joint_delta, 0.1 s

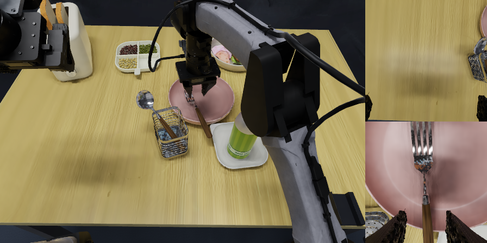R joints 26 141 135 -84 0 13, 425 -4 84, -2 -1 -100, 22 -98 1, 37. L joints 13 77 98 -85 6 10, 272 261 311, 44 0 -90, 4 -100 1, 94. Camera -23 28 572, 58 1 -81, 1 -100 0

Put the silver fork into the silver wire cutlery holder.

R499549533461494465501
